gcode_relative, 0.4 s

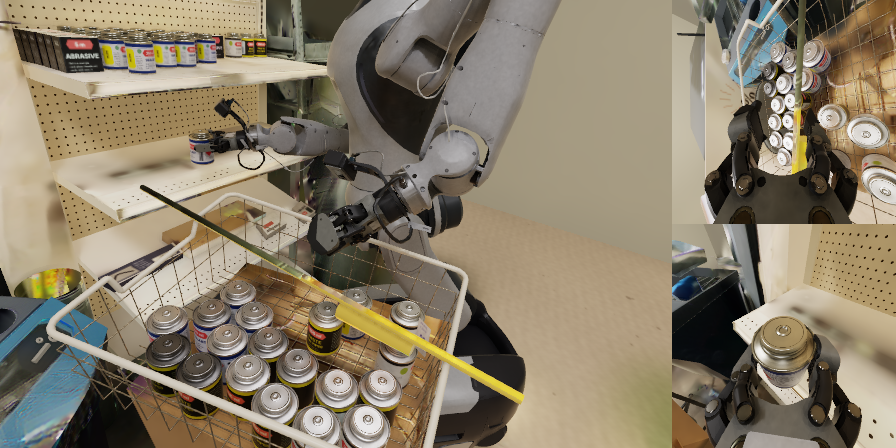R 482 -132 -186, 99 -1 -13, -1 -100 4, 68. L 185 469 -171, 81 -1 -59, -46 -64 -62, 54. Camera 263 1015 156, -16 -87 -46, -99 14 7

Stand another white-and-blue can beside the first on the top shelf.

T1 G91 G1 X-23.9 Y31.8 Z78.1 A-0.3 B0.2 C-0.6 S26.5
T2 G91 G1 X0.0 Y0.0 Z0.0 A0.0 B0.0 C0.0 S54.4
